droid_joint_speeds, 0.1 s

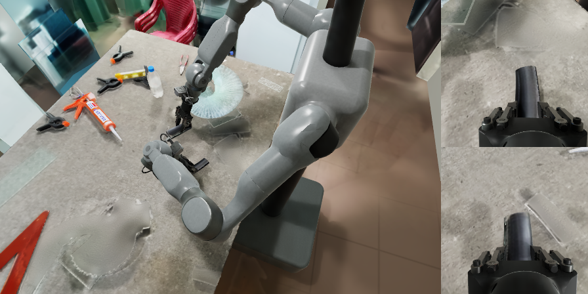R joints 37 75 -110 83 111 -20 2, 539 30 76, 23 34 -91, 84 -55 0, 39. L joints 11 -40 42 -83 -2 -8 73, 385 181 49, -25 -43 -86, -86 51 0, 33. Camera 67 662 1097, 20 -50 -84, -93 -38 0

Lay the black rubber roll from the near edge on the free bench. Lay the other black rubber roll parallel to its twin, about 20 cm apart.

[-0.18, -0.03, 0.14, -0.13, -0.14, -0.06, -0.01, 1.00, -0.01, -0.09, 0.04, 0.05, 0.05, -0.03, 0.00, 1.00]
